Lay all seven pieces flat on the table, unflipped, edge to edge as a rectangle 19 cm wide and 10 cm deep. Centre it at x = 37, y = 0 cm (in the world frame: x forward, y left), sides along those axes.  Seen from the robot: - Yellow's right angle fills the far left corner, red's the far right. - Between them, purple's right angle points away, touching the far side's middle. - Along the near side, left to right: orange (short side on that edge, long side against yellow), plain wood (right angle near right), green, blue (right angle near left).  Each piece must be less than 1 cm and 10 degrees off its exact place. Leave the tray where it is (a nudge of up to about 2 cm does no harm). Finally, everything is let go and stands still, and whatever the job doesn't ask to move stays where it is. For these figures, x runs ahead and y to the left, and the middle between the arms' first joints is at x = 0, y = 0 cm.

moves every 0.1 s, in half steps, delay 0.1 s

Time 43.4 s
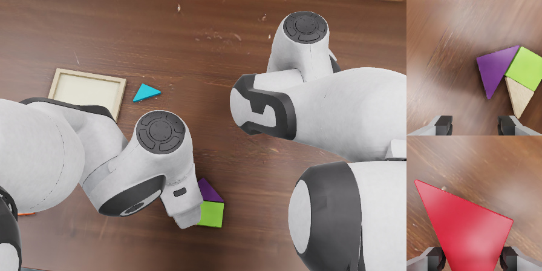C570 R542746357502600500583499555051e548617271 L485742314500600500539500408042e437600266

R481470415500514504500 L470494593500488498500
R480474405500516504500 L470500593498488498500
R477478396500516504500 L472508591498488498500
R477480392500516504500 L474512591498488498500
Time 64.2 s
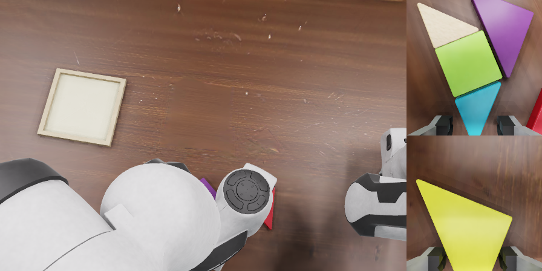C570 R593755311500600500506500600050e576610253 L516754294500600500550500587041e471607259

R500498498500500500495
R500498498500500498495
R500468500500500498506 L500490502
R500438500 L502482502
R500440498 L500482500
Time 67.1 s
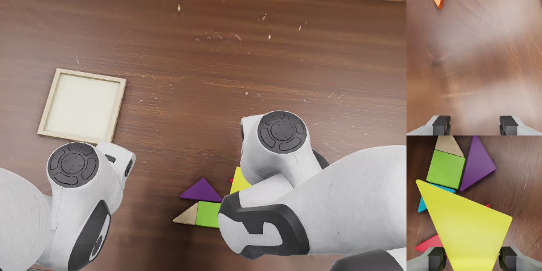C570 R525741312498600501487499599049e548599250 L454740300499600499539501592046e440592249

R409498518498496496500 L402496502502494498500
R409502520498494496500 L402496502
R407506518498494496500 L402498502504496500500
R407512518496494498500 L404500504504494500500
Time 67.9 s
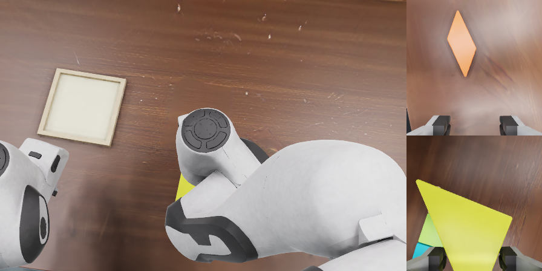C570 R499738313500600502481498598049e538600251 L424740301500600500534500594046e431592250

R399532521494494499500 L423518513500494502500
R402534523494496499500 L437526513500494500500
R410534522496496500500 L449534514
R420538521496496498500 L467534513
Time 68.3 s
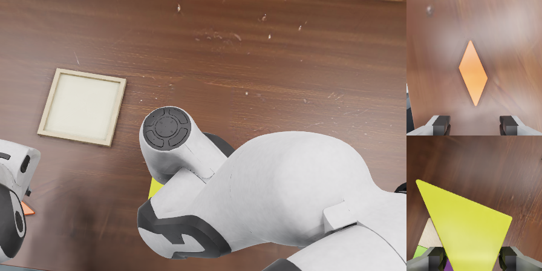C570 R486740314500600502477498597049e534602255 L413740301500600501531499595046e427592250

R433542518496494498500 L483530513
R447544517496496498500 L493524513
R463548517 L499520514
R477548516 L499516512
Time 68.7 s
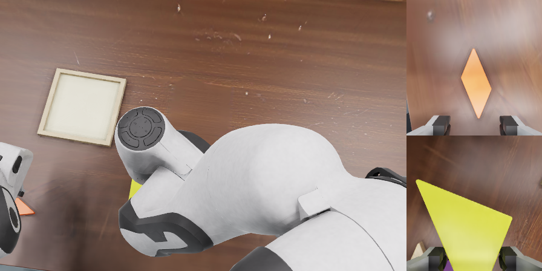C570 R477742315499600501474498597049e531606259 L410742301501600501530499595046e425593253

R487548515 L497516512
R489546515 L497516510
R489544515 L497516510
R487544515 L497516510
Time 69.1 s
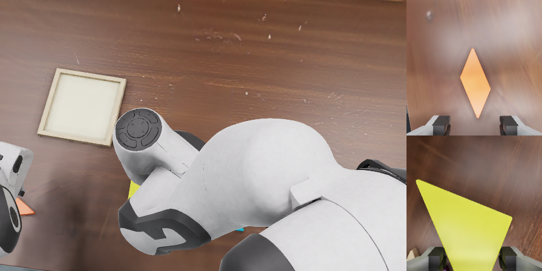C570 R477745315499600500474500597049e530608261 L410742301501600501530499595046e425593253

R485542513 L497516510
R483538513 L497516510
R483532513 L497516510
R485528513 L499514508
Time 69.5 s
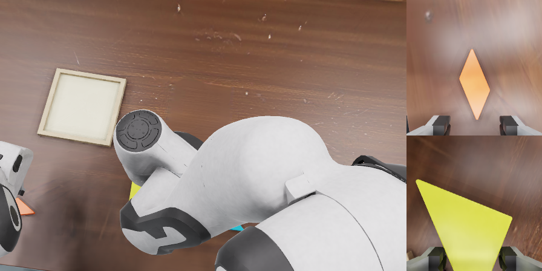C570 R477748315500600500474500597049e529610263 L409743302501600501530499595046e425594254

R485524515 L500510504
R487524515 L502504502
R487524513
R487524513
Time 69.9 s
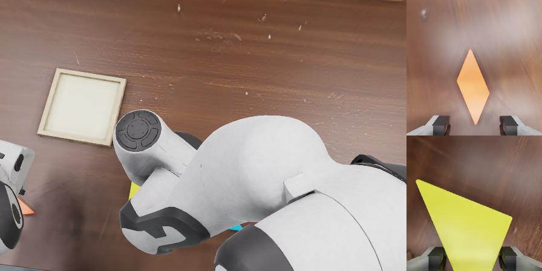C570 R477748315500600500474500597049e529610263 L409744303500600500530500595046e425595257

R487524513
R487524513
R487524513
R487524511
R489520507
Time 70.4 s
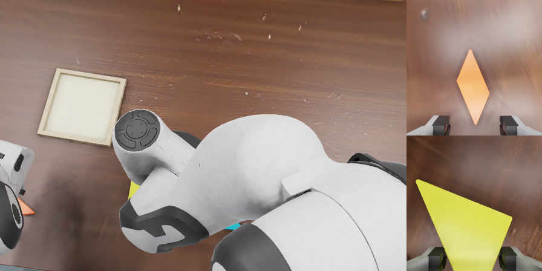C570 R476749316500600500474500597049e528611264 L409744303500600500530500595046e425595257

R492512505
R498504504
hold
R500496502
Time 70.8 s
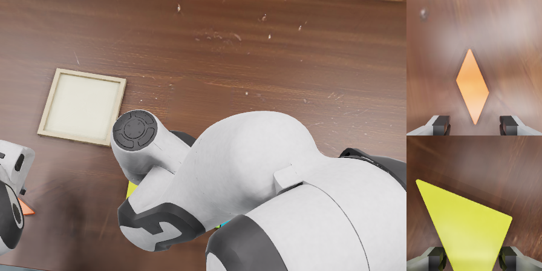C570 R475752316500600499475501597049e527613266 L410744303500600500530500595046e425595257

R500496500
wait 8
R502504500 L498514500
R502512500 L498528500
R502512500 L500530500
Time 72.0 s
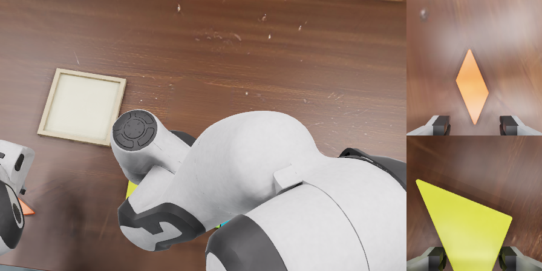C570 R475752317500600500475500597049e527613266 L409744303500600501530499595046e425595257

R502516500 L500540498
R500516498 L498546496
R500518498 L496548498
R498516498 L496544500
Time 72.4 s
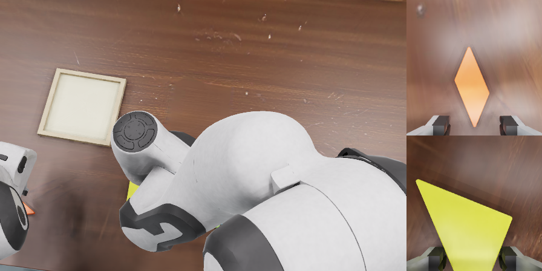C570 R475752317500600500475500597049e527613266 L410747303500600501530499595046e424596260

R498514500 L496542502
R498512500 L498540504
R498510502 L498538504
R498510502 L498536504
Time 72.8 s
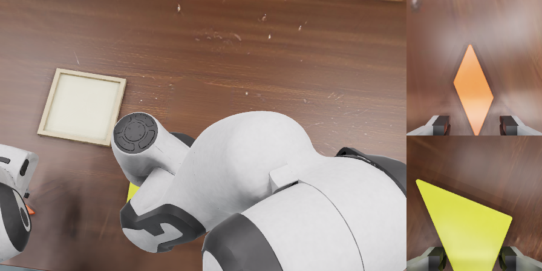C570 R475753316500600500475500597049e527614266 L410750302499600501530499595046e423599264

R498510502 L498534504
R498510502 L498528502
R498510502 L498524502
R498510502 L500520502
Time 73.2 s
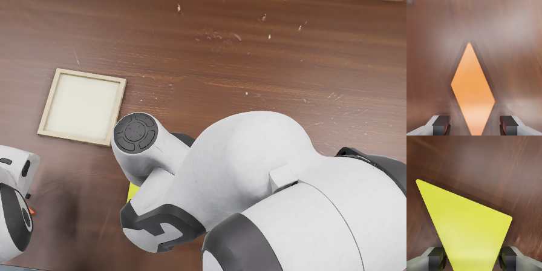C570 R475753316500600500475500597049e527614266 L409752302499600501530500595046e422600266

R498508502 L500518502
R498504502 L500518504
L500518502
L500518502
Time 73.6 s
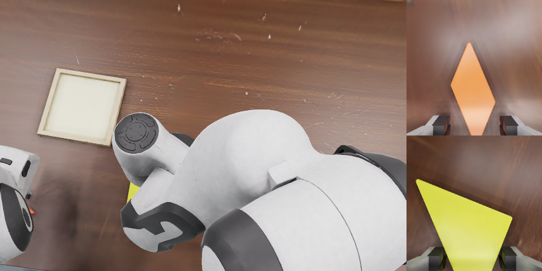C570 R475755317500600500475500597049e526615267 L409752302499600501530500595046e422601267

L500518502
L500518502
L500518502
L498518502
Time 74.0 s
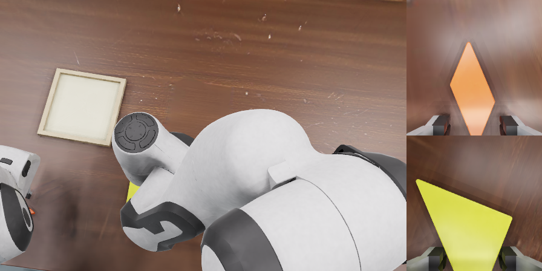C570 R475755317500600500475500597049e526615267 L409753303500600501530500595046e421601267

L498514502
L498508502
hold
hold
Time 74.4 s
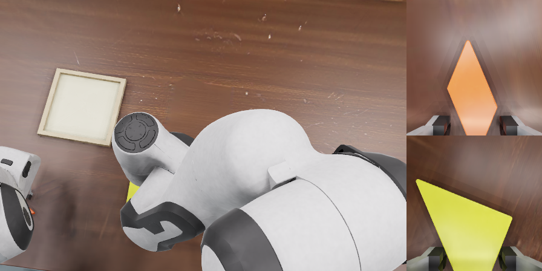C570 R475755317500600500475500597049e526615267 L409755303500600500530500595046e420603269

hold
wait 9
R502498498500502500517 L500498500500498500495
R502498498500502500517 L500498500500498500495
R502498498500502500512 L500498500500498500493
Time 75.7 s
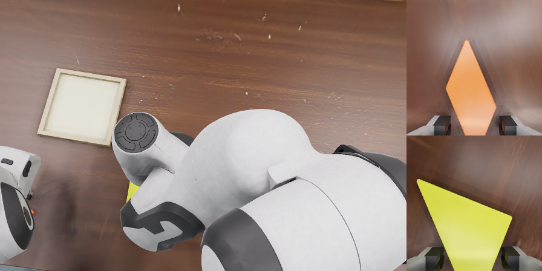C570 R475755317500600500475500597060e526615267 L409755303500600500530500595041e420603269

L502498500500500500493
L502498500500500500493
L502498500500500500493
L500498500500500500495
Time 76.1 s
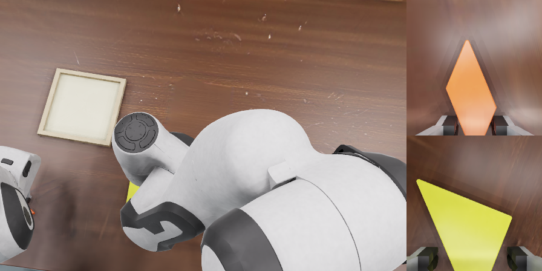C570 R475755317500600500475500597065e526615267 L409755303500600500530500595031e420603269

L500498500500500500495
R502488498 L500468500500500500506
R502478498 L500438500
R502478498 L502438498
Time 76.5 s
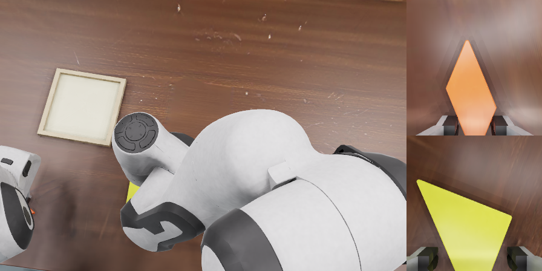C570 R475754317500600500475500597065e526615267 L409754303500600500530500595030e420602268

R500464498 L511438493498510500500
R502450496 L523448486498520500500
R521442490496504498500 L536460479498536500500
R541438486496508498500 L544468478498548500500
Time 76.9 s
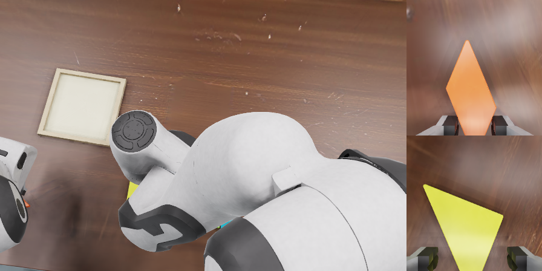C570 R474750317499600502475498597065e528612264 L409747305500600501535499594030e424597261

R569442480496512498500 L546476478496550500500
R586448477496514500500 L546478478496548500500
R586458475496512500500 L542482478496542500500
R588462472496510500500 L538482479498540502500
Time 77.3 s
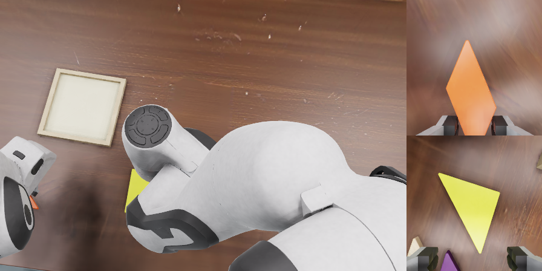C570 R483742316501600502483498599065e532605258 L415745305500600501555499584030e426595258

R586464473496508502500 L538484479498540502500
R588466472496508504500 L538484481498540500500
R564472478498506504500 L529486481498530500500
R567474480500506504500 L529486481498530500500
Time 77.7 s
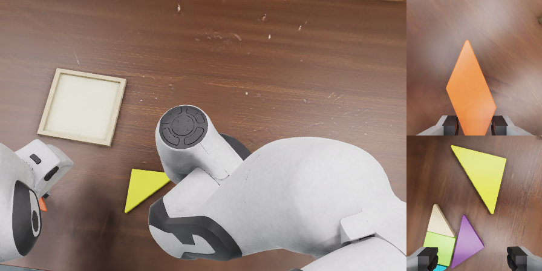C570 R497738313502600500490500599065e537600251 L420744304500600501569499572030e428594256

R571474480500508504500 L530486479496532502500
R579472479500508504500 L536486479496538502500
R563476485500504504500 L530486479496530500500
R567478484500506504500 L528486479498530500500
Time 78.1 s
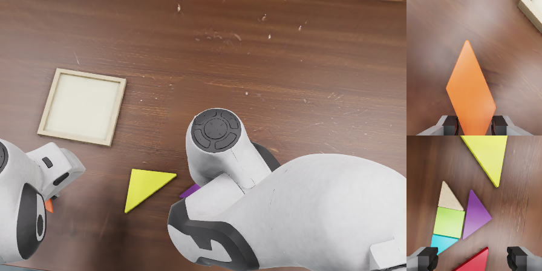C570 R508735310502600500496500600065e540596245 L424743304500600501579499561030e429594256

R569478482500506504500 L530486479498532500500
R579478481500508504500 L532486479498536502500
R561482485502504504500 L524486480498528502500
R565482484502506504500 L528486479498530502500
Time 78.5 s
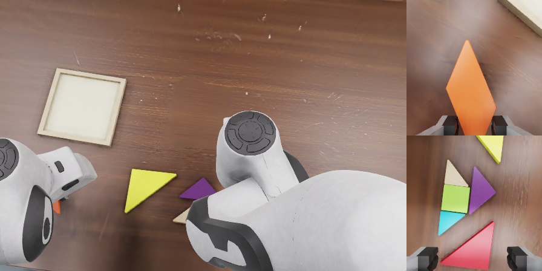C570 R519733307501600499502501600065e541593239 L429743304500600501587499549030e430594255

R569484484502508504500 L532488479498536502500
R573486484502508504500 L536488479496538502500
R573496486502510502500 L544488478496544502500
R571506488502514502500 L548488478496552502500
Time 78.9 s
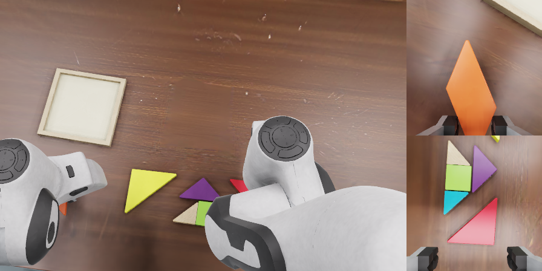C570 R529731305501600499508501600065e542592235 L433742303500600501594499534030e431593254

R547508492502510502500 L552488479498556502500
R526506498 L554488477498558502500
R508502503 L554488477498558502500
R501500506 L552488477498560502500
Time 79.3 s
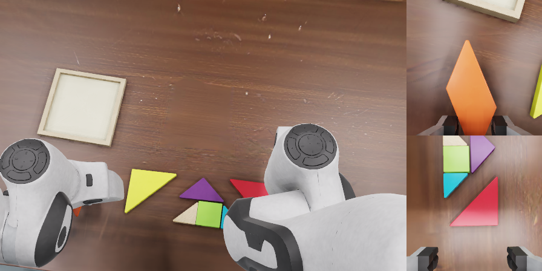C570 R537732303501600499515501599065e544591234 L440742303501600501600499508030e433593254

R501500508 L552490477498560504500
R501500506 L550490478498560504500
R500500504 L548492480498560504500
L551492482498560504500
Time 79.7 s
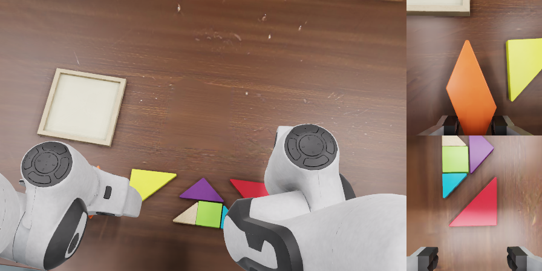C570 R537732303501600500515500599065e544591234 L449742302502600501598499479030e435593253

L549494484498560504500
L549494486498560504500
L549496490498560504500
L549498492499560506500
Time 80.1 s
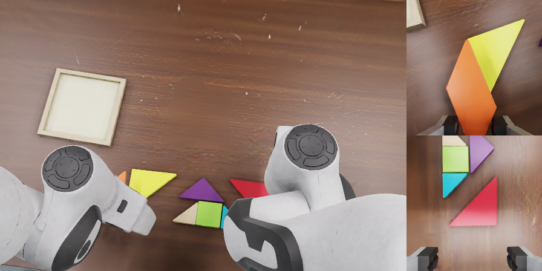C570 R537732303501600500514500599065e544591234 L455742300502600501589499455030e436593253

L551502492497560506500
L551504492497558506500
L553508491496560504500
L551514492496560504500
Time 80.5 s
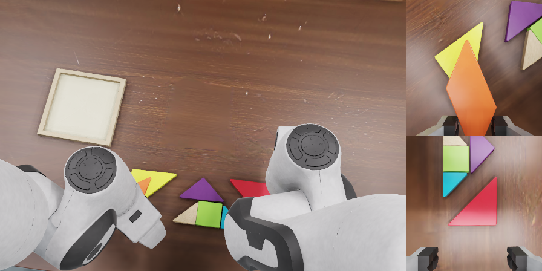C570 R537732303501600500513500599065e544591234 L464741300501600502570500428030e438593253

L549520492496560504500
L549524492496558504500
L542532492496558504500
L534538495496560504500
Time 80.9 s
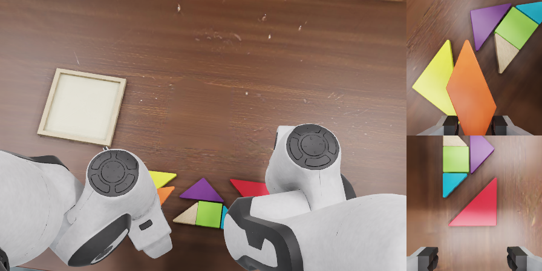C570 R537732303500600500513500599065e544591234 L472741299502600502546501411030e440594254

L518534496496542504500
L506536499496526504500
L500536500496514502500
L498534500498508502500
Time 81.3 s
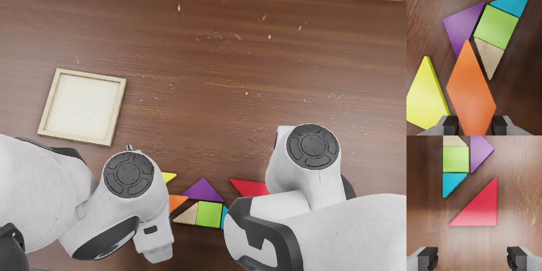C570 R537732303500600500513500599065e544591234 L475744298501600501528501404030e442596259

L500534498498506502500
L502534498
L504534496
L504532496
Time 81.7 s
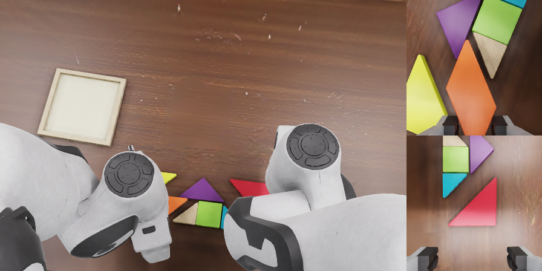C570 R537732303500600500513500599065e544591234 L475747299501600500525500403030e443598262

L504526496
L502520498
L502516498
L500512498
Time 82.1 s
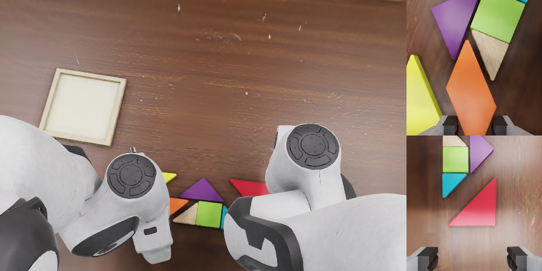C570 R537732303500600500513500599065e544591234 L475749299501600500525500403030e445600264

L500512496
L502512496
L502512496
L502512496
L502512496
L502512496
L502510496
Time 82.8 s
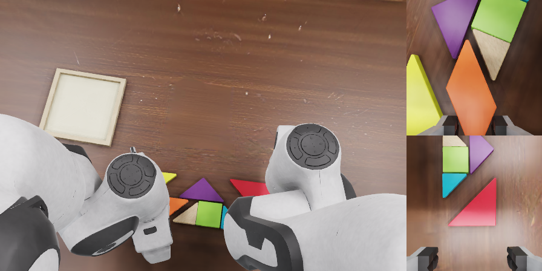C570 R537732303500600500513500599065e544591234 L475750299500600500525500403030e445600265

L502508498
L502504498
hold
hold
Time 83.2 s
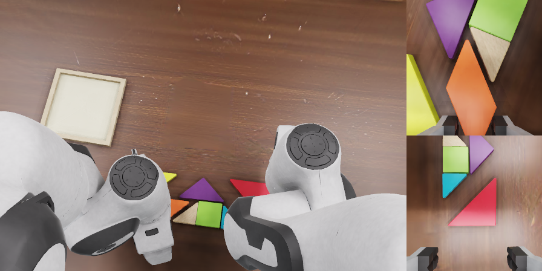C570 R537732303500600500513500599065e544591234 L475751298500600500525500403030e446601266

hold
hold
hold
L498508500
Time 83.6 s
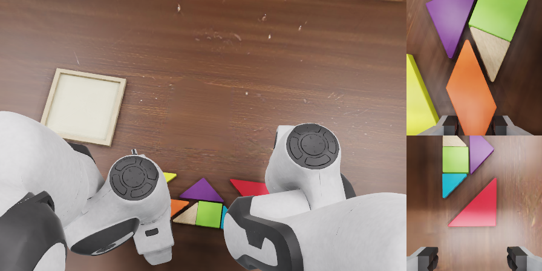C570 R537732303500600500513500599065e544591234 L475751298500600500525500403030e446601266

L498518502500498500500
L498520502
L500520500
L502514500
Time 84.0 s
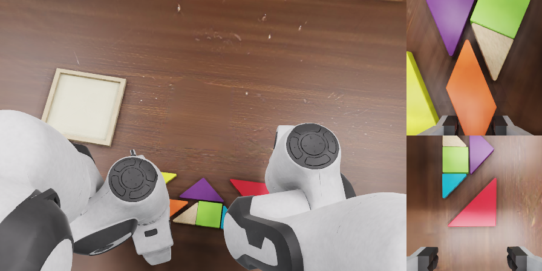C570 R537732303500600500513500599065e544591234 L475752298500600500526500403030e447602267

L502508500
L508504503
L514500505
L519500506
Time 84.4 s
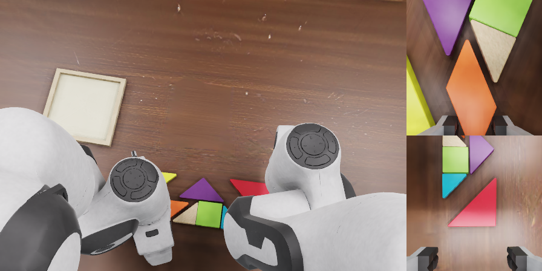C570 R537732303500600500513500599065e544591234 L475754298500600500526500403030e448603268

L523500506
L522504504
L522506502
L516506501
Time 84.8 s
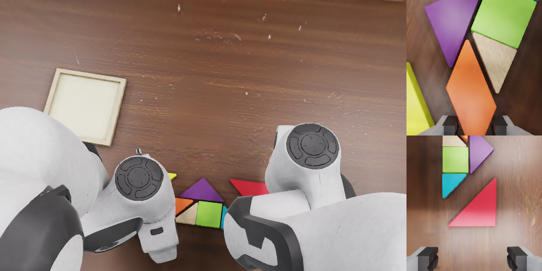C570 R537732303500600500513500599065e544591234 L478753299501600501525501403030e449603268

L510504501
L506504499
hold
hold
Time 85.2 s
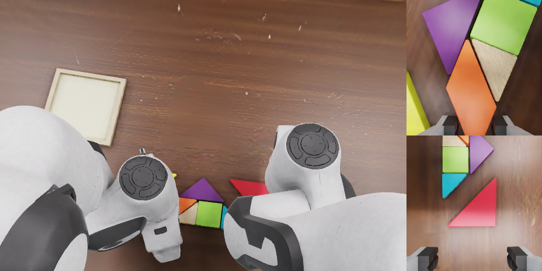C570 R537732303500600500513500599065e544591234 L479754300501600501525501403030e449604269

hold
L502500500498498502517
L502500500498498502517
L502500500498498502511
hold
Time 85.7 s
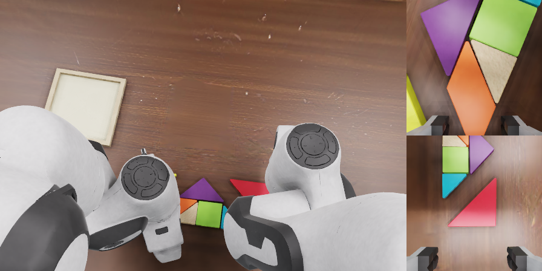C570 R537732303500600500513500599065e544591234 L479754300500600501525500403048e450604269

hold
hold
hold
hold
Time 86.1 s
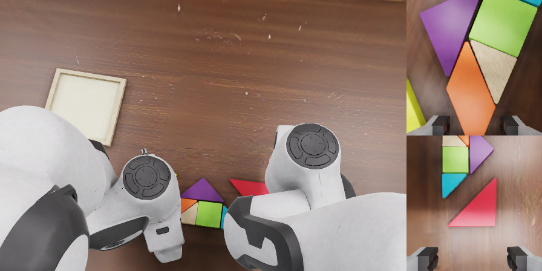C570 R537732303500600500513500599065e544591234 L479754300500600500525500403047e450604269

R502496500500500500495 L498490500
R504494500500500500495 L498480500
R506500501500500500493 L496460502
R510504501500498500493 L492440503
